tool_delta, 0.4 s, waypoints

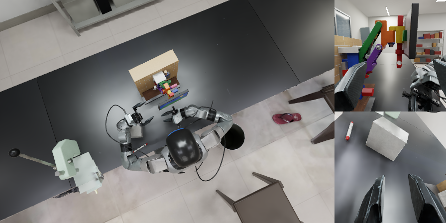R -29 1108 207, -94 28 -21, -32 -45 83, 28. L -105 962 223, 80 -42 44, 49 2 -87, 82. Camera 1189, -1 98 22, 100 1 0

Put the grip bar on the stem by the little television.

R544397619541481541501 L500500500500500500501
